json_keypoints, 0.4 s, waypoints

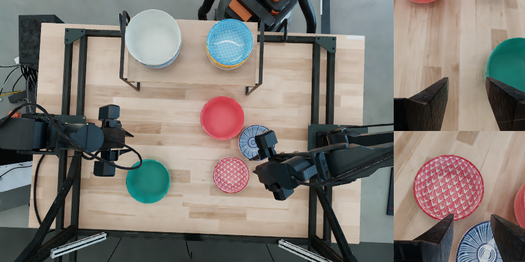R -79 -178 150, -16 54 -83, 93 36 5, 35. L -23 198 177, -10 -56 -82, -99 -2 13, 35. Camera 3 -6 799, 2 1 -100, 3 -100 -1
{"right": {"points": [-60.0, -242.8, 249.4, -104.2, -188.0, 148.4, -53.3, -168.6, 151.4]}, "left": {"points": [-10.6, 264.7, 276.1, -50.1, 197.5, 180.8, 4.6, 198.4, 173.5]}}

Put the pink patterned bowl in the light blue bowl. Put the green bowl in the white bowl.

{"right": {"points": [-128.2, -244.0, 205.9, -179.2, -196.8, 104.2, -131.1, -169.0, 108.2]}, "left": {"points": [-58.8, 256.6, 229.6, -108.0, 195.5, 134.5, -52.5, 188.4, 127.1]}}
